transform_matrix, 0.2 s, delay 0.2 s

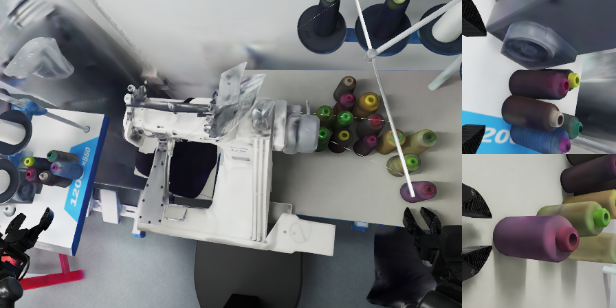R 318 -598 31, 72 5 -70, 8 -100 1, 36. L 267 715 72, 78 18 -60, 23 -97 0, 105. Camera 296 -195 1051, 19 18 -97, 5 -98 -17
right matrix: 0.693 0.081 0.717 0.318 0.060 -0.997 0.055 -0.598 0.719 0.005 -0.695 0.031; gripper: 0.036
left matrix: 0.579 0.232 0.782 0.267 0.141 -0.973 0.185 0.715 0.803 0.003 -0.596 0.072; gripper: 0.105

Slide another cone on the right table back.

right matrix: 0.691 0.097 0.716 0.319 0.072 -0.995 0.065 -0.607 0.719 0.007 -0.695 0.029; gripper: 0.035
left matrix: 0.579 0.233 0.781 0.267 0.141 -0.972 0.185 0.715 0.803 0.003 -0.596 0.073
